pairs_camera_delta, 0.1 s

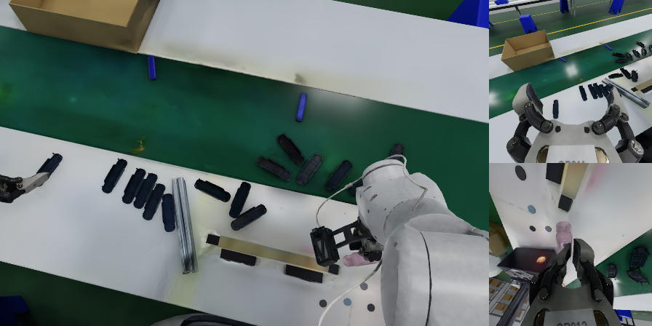R 250 185 923, 3 54 84, -14 -83 54, 2. L -397 -21 794, 57 -62 54, 81 55 -22, 126. Camera 975, 0 -38 -92

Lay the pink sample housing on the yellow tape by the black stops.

R: position x=-30 y=+1 z=-1 rotation rx=+1.6 ry=+1.7 rz=+4.8 grip=-2
